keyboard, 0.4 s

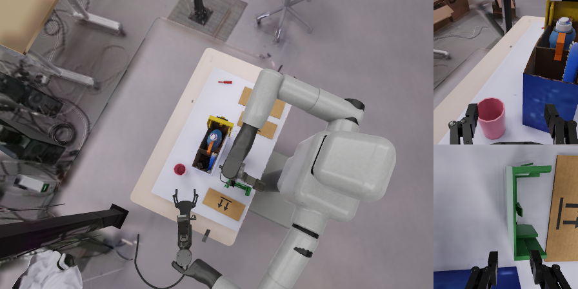R 89 1089 42, 11 99 -13, -38 -8 -92, 35. L -135 1036 -14, -3 21 98, 100 8 2, 72. Camera 1240, 0 98 19, 100 0 0

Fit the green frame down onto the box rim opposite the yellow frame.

R> f6 s1 x9
